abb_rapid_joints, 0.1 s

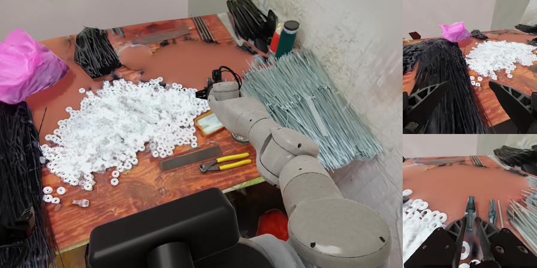R joints -37 -67 34 -32 67 18 -15, 689 -328 11, 76 -14 -64, -18 -98 0, 19. L joints 116 -81 -124 -134 7 49 -50, 359 312 156, 79 -19 -58, -25 -97 -2, 82. Camera -14 7 846, 52 -23 -82, -34 -94 4
T_ROB_R: MoveAbsJ [-37.0,-66.5,33.6,-32.3,67.0,17.5,-15.1], vmax, fine, tool0;
T_ROB_R: g_MoveTo 19.4;
T_ROB_L: MoveAbsJ [116.0,-80.9,-124.2,-133.7,6.8,49.3,-50.4], vmax, fine, tool0;
T_ROB_L: g_MoveTo 82.4;

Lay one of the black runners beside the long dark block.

T_ROB_R: MoveAbsJ [-37.4,-64.9,34.0,-36.1,67.9,19.0,-17.0], vmax, fine, tool0;
T_ROB_R: g_MoveTo 0.0;
